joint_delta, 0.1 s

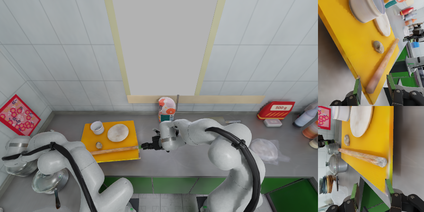R joints 12 15 32 -135 117 146 -80, 375 177 142, 9 86 -50, 27 -50 -82, 53. L joints 41 64 41 -61 -64 54 84, 397 719 139, 18 -87 -45, -22 -49 85, 52. Camera -128 63 1135, 68 -2 -73, -2 -100 0

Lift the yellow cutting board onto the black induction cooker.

done
